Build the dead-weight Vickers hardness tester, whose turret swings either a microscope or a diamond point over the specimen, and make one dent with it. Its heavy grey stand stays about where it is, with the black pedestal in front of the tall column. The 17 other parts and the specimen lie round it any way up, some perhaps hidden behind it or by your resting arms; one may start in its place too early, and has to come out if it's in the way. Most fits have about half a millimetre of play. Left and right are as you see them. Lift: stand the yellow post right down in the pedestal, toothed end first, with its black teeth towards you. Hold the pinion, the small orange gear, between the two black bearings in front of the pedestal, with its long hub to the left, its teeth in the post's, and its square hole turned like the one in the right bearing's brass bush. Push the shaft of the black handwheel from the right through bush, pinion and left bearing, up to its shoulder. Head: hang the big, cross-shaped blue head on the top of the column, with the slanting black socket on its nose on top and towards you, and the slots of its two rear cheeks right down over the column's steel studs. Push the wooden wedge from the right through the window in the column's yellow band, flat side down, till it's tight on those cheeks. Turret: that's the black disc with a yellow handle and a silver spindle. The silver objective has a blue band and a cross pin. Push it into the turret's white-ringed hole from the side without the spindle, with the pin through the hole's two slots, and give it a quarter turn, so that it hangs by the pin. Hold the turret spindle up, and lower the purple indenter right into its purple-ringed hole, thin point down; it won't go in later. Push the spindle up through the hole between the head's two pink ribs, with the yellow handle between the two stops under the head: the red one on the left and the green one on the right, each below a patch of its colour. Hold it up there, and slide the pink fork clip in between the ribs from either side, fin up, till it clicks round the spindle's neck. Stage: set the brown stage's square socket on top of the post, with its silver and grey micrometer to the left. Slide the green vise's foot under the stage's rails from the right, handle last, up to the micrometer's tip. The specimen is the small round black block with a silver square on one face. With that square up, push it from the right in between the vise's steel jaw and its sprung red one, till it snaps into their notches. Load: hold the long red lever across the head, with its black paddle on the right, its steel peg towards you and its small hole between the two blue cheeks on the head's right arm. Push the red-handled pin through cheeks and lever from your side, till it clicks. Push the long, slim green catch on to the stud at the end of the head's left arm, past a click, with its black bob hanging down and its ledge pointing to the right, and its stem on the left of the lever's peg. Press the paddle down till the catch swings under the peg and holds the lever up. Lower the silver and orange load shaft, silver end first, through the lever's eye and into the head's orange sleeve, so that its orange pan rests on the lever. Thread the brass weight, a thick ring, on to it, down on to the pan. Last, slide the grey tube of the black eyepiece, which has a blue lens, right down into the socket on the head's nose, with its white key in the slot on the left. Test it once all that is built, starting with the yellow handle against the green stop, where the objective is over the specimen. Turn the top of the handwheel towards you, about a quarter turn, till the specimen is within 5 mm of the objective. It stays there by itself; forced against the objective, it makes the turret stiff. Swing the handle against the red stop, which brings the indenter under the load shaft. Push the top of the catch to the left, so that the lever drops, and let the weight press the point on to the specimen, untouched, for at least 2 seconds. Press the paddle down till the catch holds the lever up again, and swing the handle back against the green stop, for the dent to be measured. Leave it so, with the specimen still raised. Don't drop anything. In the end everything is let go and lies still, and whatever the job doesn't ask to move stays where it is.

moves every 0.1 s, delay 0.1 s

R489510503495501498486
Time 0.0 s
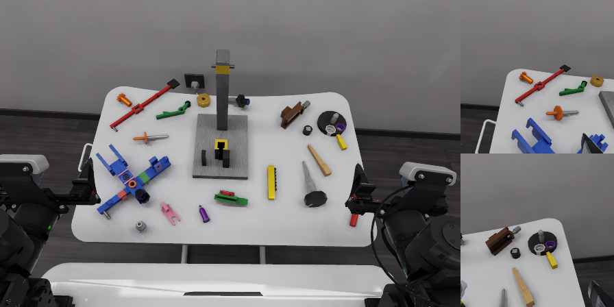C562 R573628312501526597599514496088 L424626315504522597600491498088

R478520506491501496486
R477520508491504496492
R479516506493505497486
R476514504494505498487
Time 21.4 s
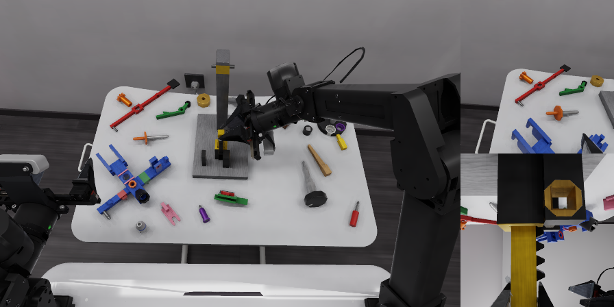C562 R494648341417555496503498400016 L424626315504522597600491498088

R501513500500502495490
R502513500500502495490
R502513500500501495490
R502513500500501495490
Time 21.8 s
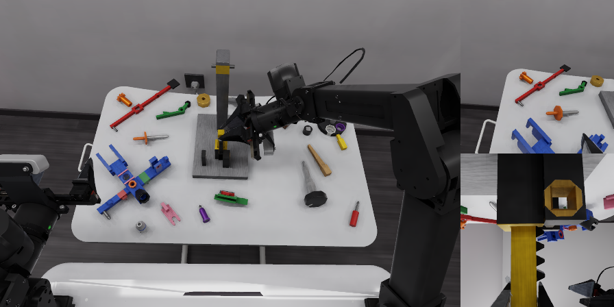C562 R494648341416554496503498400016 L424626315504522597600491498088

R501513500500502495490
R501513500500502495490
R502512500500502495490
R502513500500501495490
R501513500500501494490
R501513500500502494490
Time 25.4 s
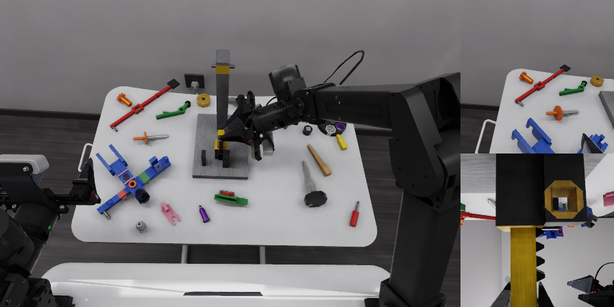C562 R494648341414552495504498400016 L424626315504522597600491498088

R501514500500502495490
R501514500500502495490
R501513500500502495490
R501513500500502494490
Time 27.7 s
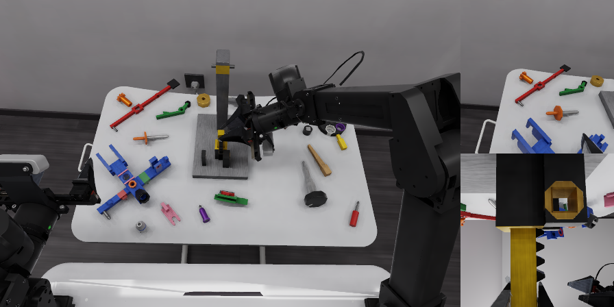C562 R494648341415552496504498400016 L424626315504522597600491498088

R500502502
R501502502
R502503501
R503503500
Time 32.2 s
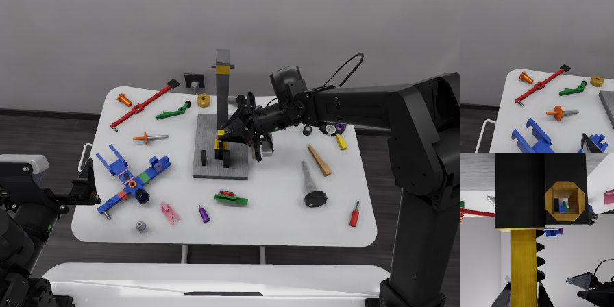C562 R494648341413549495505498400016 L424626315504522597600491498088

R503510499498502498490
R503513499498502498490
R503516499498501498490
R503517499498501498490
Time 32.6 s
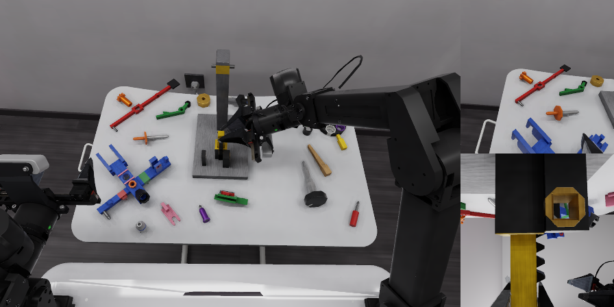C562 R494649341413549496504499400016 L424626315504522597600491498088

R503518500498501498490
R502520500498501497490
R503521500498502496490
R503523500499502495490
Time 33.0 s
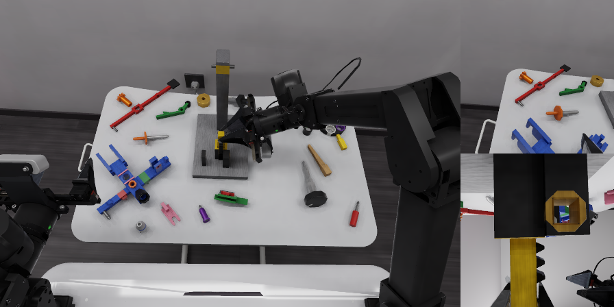C562 R494649341411546495505498400016 L424626315504522597600491498088

R503526500499502494490
R503527500499503493490
R503527501499503492490
R503527501499503491490
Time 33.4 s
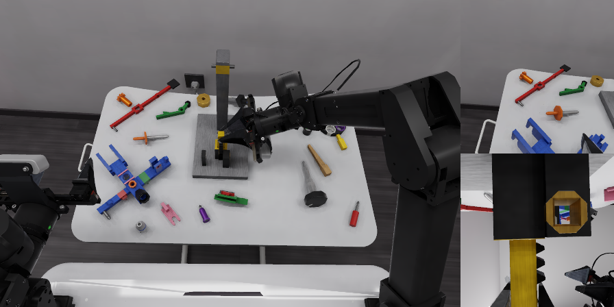C562 R494649341410543494506498400016 L424626315504522597600491498088

R503527501499504491490
R503527501500504491490
R503527501500504490490
R503527501499504490490
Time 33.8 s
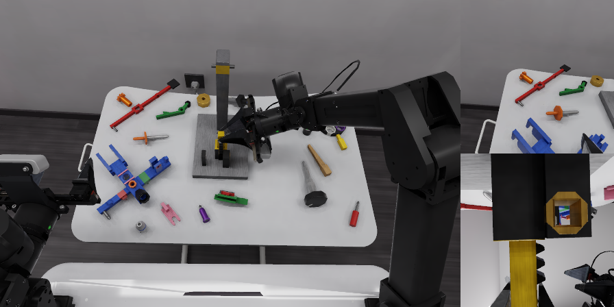C562 R494649341410542493506498400016 L424626315504522597600491498088

R504527501499504490490
R503527501499504490490
R503526501499504490490
R504527501499504490490
R503527501499504490490
R503527501499504490490
R504527501499504490490
R500500500500500500490
hold
R500503499
R500503499
R501502500499502500509
R501502501499503500500
R501502501
R501498501
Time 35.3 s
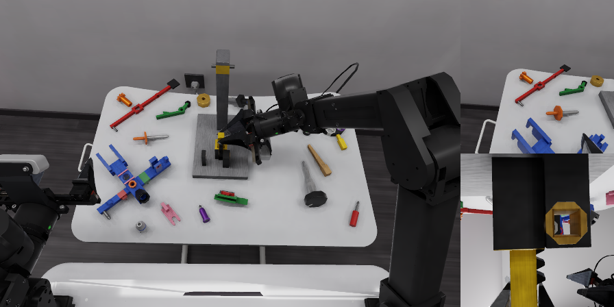C562 R494652341411546497503498400016 L424626315504522597600491498088

R501495501499499504500
R501498501499499505500
R501501500499499504500
R501503501500500503500
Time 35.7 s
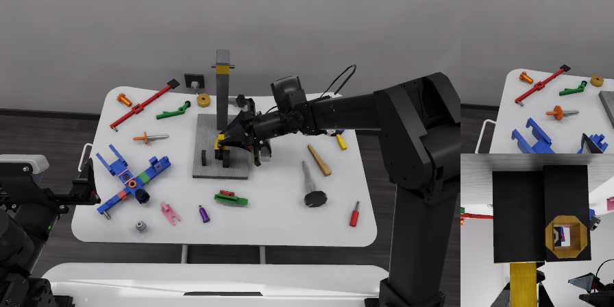C562 R494653341411544496504498400016 L424626315504522597600491498088

R501506501
R501509501
R502506501
R501502501
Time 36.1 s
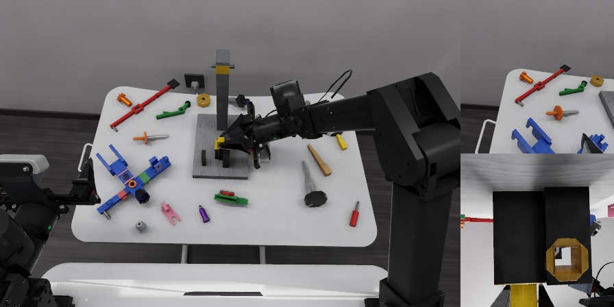C562 R494655341411545496503498400016 L424626315504522597600491498088

R501504501
R501504501
R502504501
R502504501
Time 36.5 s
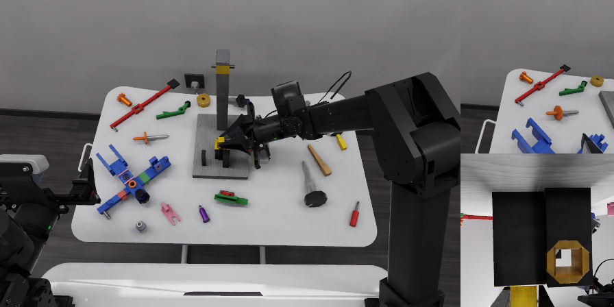C562 R494656341410542496504498400016 L424626315504522597600491498088

R502504501
R502504501
R502504501
R502504501
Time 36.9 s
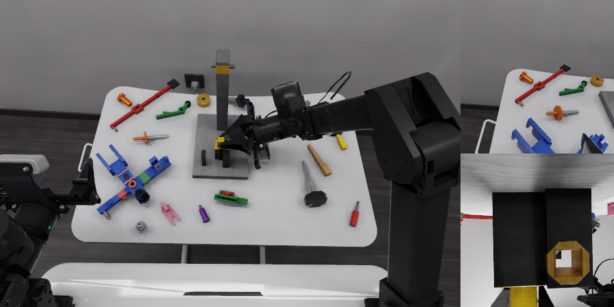C562 R494656341409542496504498400016 L424626315504522597600491498088

R502503501
R501503500
R501503500
R501503500
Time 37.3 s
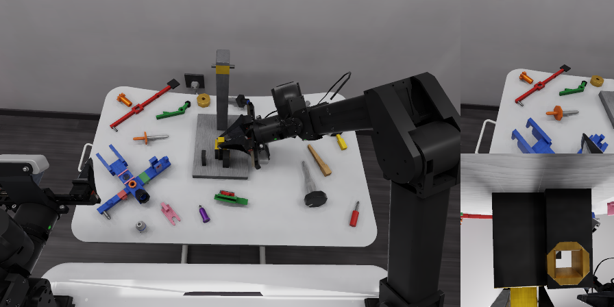C562 R494656341409542496504498400016 L424626315504522597600491498088

R501503501
R501502501
R501502500
R501502500
R501502501
R501502501
R501502501499501499522 L502501505497504506500
R501502501499500499522 L505503509494508513500
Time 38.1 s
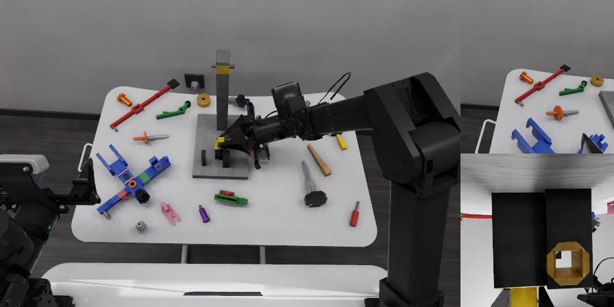C562 R494656341409542496504498400020 L424627315504524597600492498088

R506498500500500500513 L507500514494511517491
R511495502 L507498516496512518491
R519491502 L506500518496513517491
R525483502 L506501519496513517495
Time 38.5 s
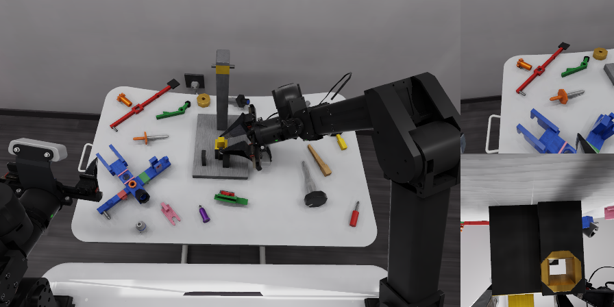C562 R497657340410544496503496400037 L426630320511538592598512484078

R533480501504497499500 L506501520497513516493
R533476501509493498500 L505501520497512515495
R525471500511491501500 L503500516498510511500
R524470499514489500500 L503503519497511512494
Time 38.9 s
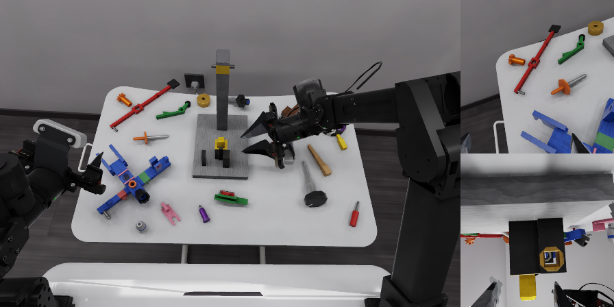C562 R512656341416554496504498400037 L428632327516547587592526469072

R527472497516487498500 L503506523496512514495
R529471496517485497500 L503508526495513516493
R531471495517485497500 L502508527496513516495
R518475497513489500500 L502506518497510511500
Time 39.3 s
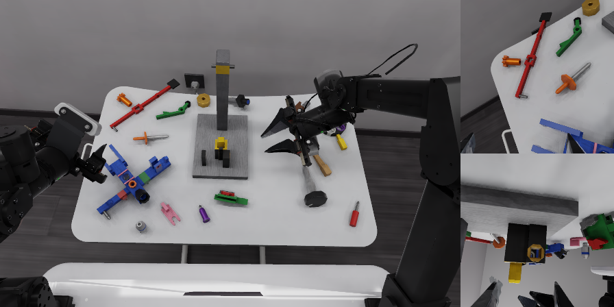C562 R523653339424564492517508402037 L428635334519555581582537456065

R517474497512490501500 L502507516497509510495
R521473496513489501500 L503509518496510511495
R520472497513490501500 L502510517496509510500
R521473498513490501500 L501510516495509511495
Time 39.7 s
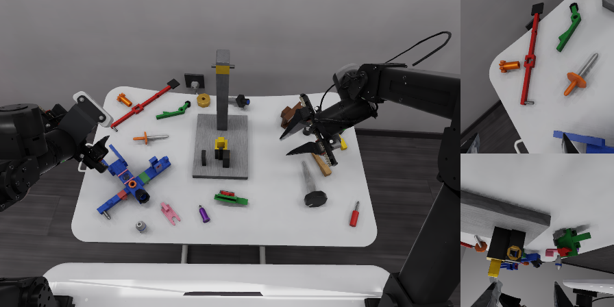C562 R536649335432573489532516407037 L429639343520562576570545444059

R523472496513490501500 L501511517495509511495
R524472496513490501500 L501512517495509511500
R525473496513491500500 L501512516495509511495
R525473496514490500500 L501511516495509512495
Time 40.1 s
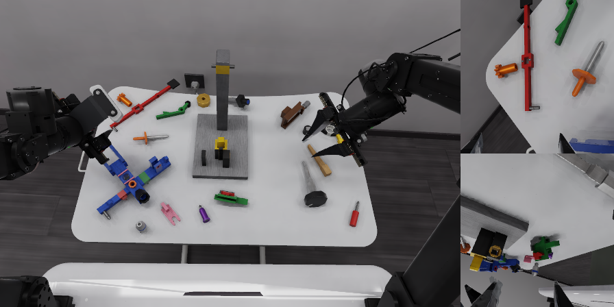C562 R548644331440579488545521413037 L429643350519569570557550435053

R526473496514490500500 L501512516495508512500
R527474497514491499500 L501513515494508512495
R527475498515491499500 L500513515494509512495
R525477499515492499500 L500512513494509511500
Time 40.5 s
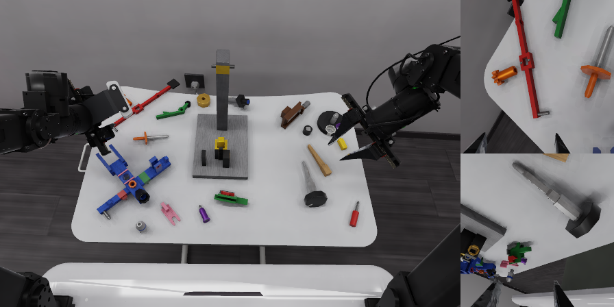C562 R559640327448585489555524420037 L429647356516575564544553427048

R525478500515492498500 L501513513494509512495
R526478500516491497500 L501513514494510513495
R523480500515492498500 L501511512495509511500
R510484504511495501500 L500512512494510513495
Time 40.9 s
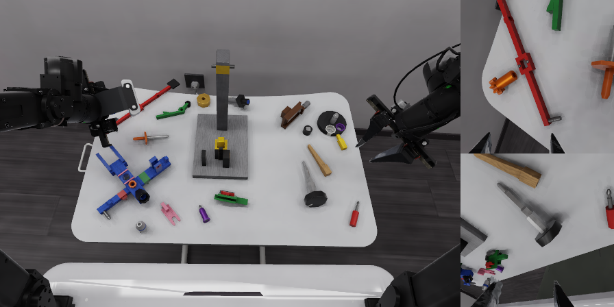C562 R572635323458590494566526429037 L430651362512581558528553420042

R497488508508497504500 L501513515492511515495
R491489510507499506500 L501514516491513517493
R491489511507500506500 L501514513491513517495
R491489511507500506500 L500514511491513517495
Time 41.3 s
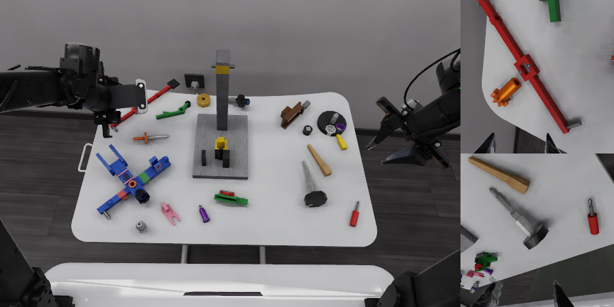C562 R576634322461592495569526432037 L431656371503587549504549413034

R491489511507500506500 L500513511491513517500
R492491509506500506500 L499511510491513517500
R494493507504501504500 L500510509490513517500
R497496504503501502500 L499508507490513517500
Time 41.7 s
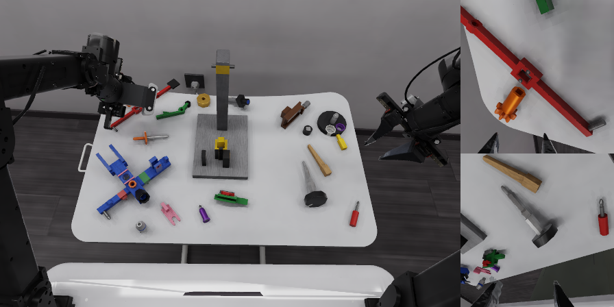C562 R574632324457590498568531434037 L431660376494591542484541410032

R498498502 L498508506490513517500
L498506505490513517500
L498506505490513517500
L497505504489514517500
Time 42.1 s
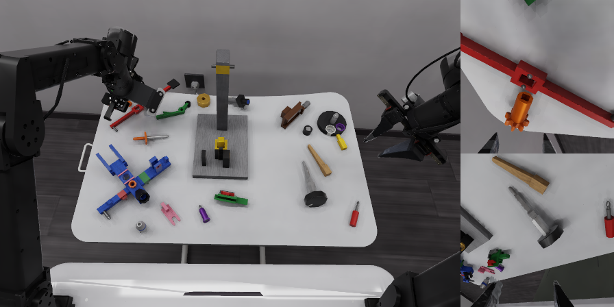C562 R574632325456590501567533434037 L432663381481592534460525412032

L496504503490513517500
L496502499492509512500
L496502498494506508500
L495503499495505507500
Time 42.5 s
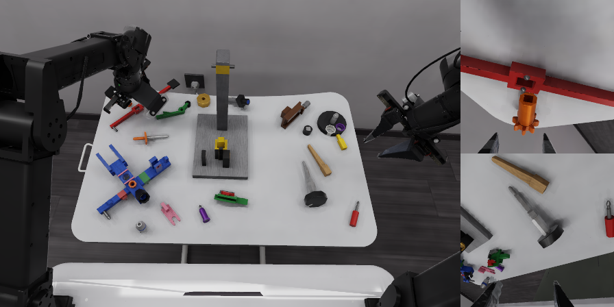C562 R573632325456590501567533434037 L431664383471591530447511416032

L494504500495505508500
L495505500495505508500
L496504500495504507500
L497502498496503504500
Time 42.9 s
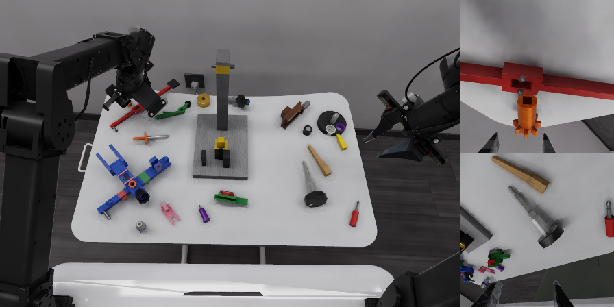C562 R573632325456590501567533434037 L430667385466590528442504419032

L497499496497501503500
L497498496
L498498496
L498499496
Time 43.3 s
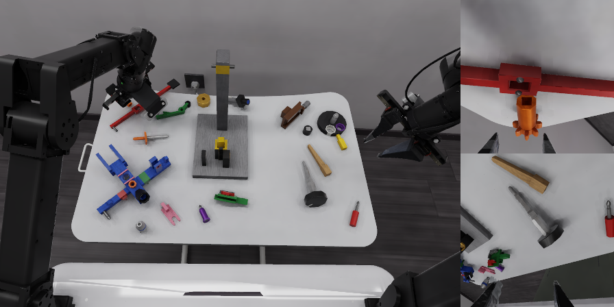C562 R573632325456590501567533434037 L430667385465590528441502419032

L498499496
L499499497
hold
hold
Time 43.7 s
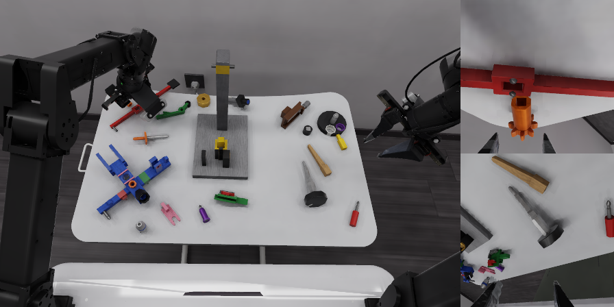C562 R573632325456590501567533434037 L429667384464590526441500419032

hold
hold
L497508504
L495517508501501499500
L493520509
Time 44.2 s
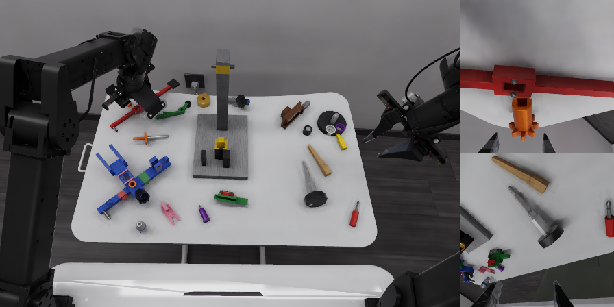C562 R573632325456590501567533434037 L429669385464589527441500420032

L493518507
L497511504
L500506504
L501503503
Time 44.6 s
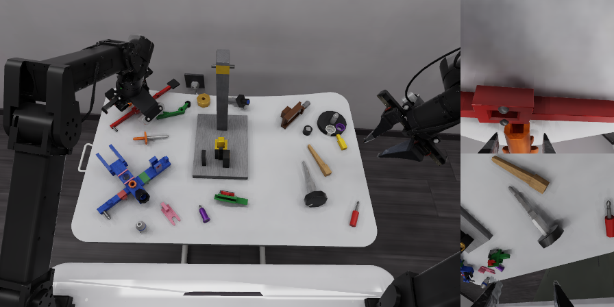C562 R573632325456590501567533434037 L427673386464589527440500420032

L501503501
L501503501
L501502501
L501502500
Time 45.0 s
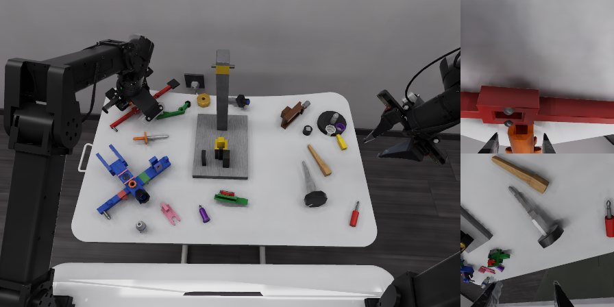C562 R573632325456590501567533434037 L427673387465589527440501420032

L500501500500500500468
L500501500500500500468
L500501500500500500481
L500501500500500500485
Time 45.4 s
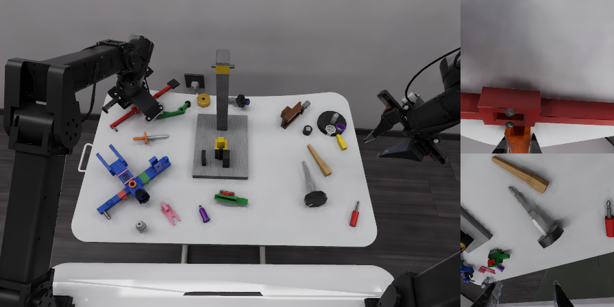C562 R573632325456590501567533434037 L427673387465590528440501420016

L500501500500500500485
L500501499500500500485
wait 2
L501490499
L501478499
L501469498
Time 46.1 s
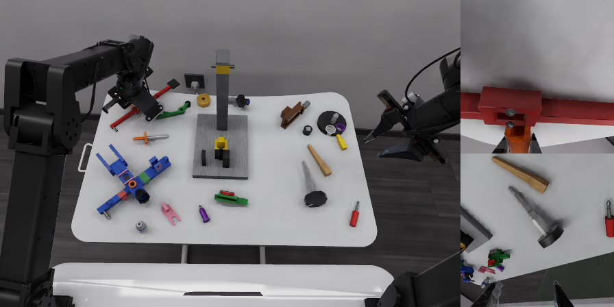C562 R573632325456590501567533434037 L427673386465590526440500420016

L502461501
L502472501
L502485500
L501493500
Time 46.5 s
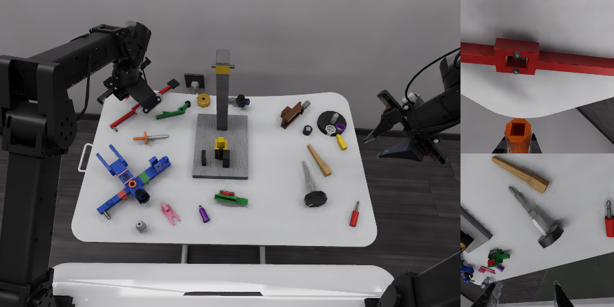C562 R573632325456590501567533434037 L427664386465590527440501420016

L501493501
L501494501
L501494501
L501494501
L500495501
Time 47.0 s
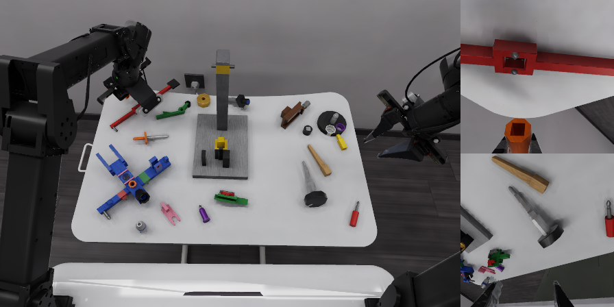C562 R573632325456590501567533434037 L427664386465590527440500420016

L500496501
hold
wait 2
L494500492499492499490
L489500484497484497490
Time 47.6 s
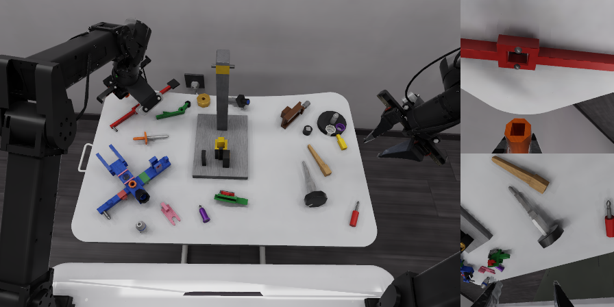C562 R573632325456590501567533434037 L427663386465590526442501419016

L485500478497478496490
L483502476497477496490
L486503475497477496490
L488502475496477497490
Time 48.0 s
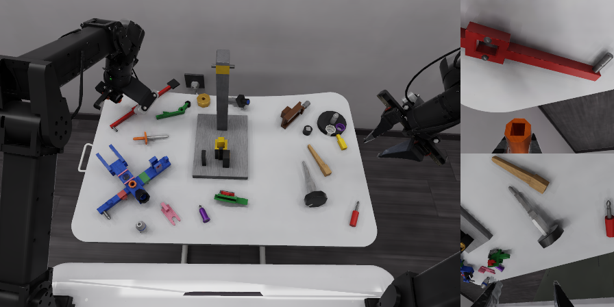C562 R573632325456590501567533434037 L422662380463591516462500408016

L489501474496477497490
L489501474497476497490
L489502474497476498490
L490500475497476499490
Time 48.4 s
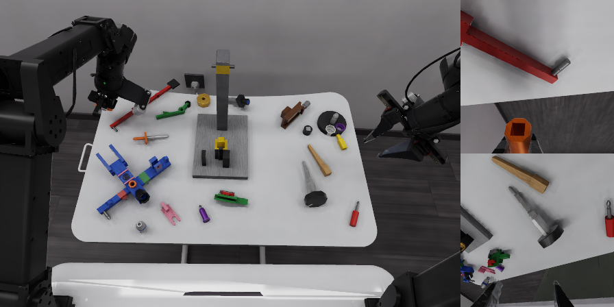C562 R573632325456590501567533434037 L418662371462593502489498401016

L491500475497477499490
L492500475498477499490
L493500475498476500490
L493500475498476501490
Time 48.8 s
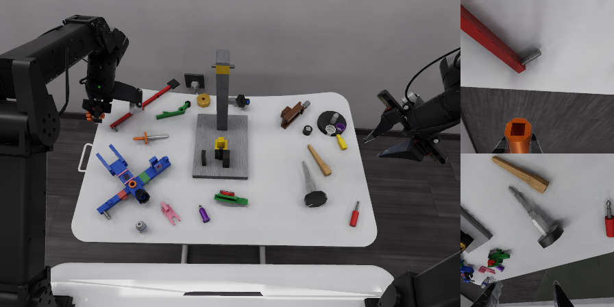C562 R573632325456590501567533434037 L415661364463592490517496402016

L494500475497476501490
L494500475497476501490
L495500476498476501490
L496500476498477502490
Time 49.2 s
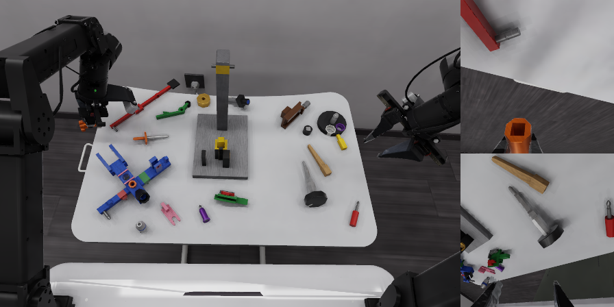C562 R573632325456590501567533434037 L412660356465591479544496411016

L497500477498477503490
L498500477498476503490
L498500478498476503490
L498500478498476503490
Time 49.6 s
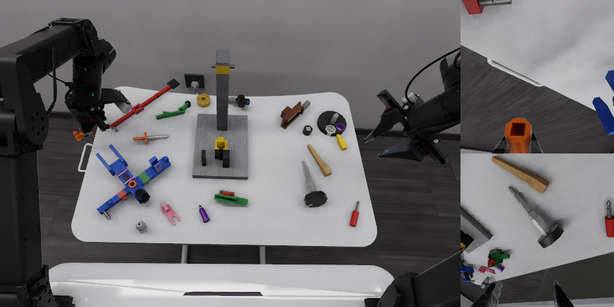C562 R573632325456590501567533434037 L411660348469590468570498429016

L499500478498476504490
L499500478497476504490
L500501479497477504490
L500501479498477504490
